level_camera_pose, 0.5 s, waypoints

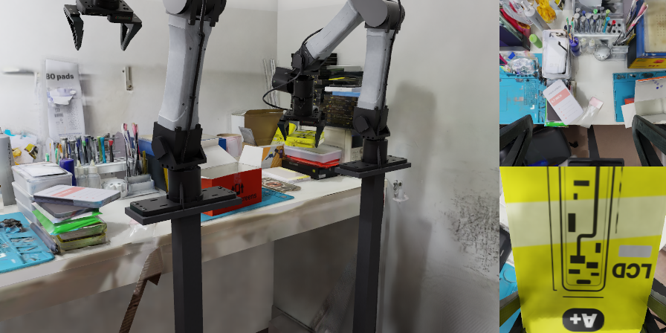R 157 237 1386, 1 98 21, 95 5 -30, 89. L -323 -35 1046, -28 89 37, 80 0 60, 98. Camera 375, 0 22 98, 100 0 0
R539559596501598521595505470089 L419491511472589537580500560098

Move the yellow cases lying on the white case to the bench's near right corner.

R545561590515598513569499428076
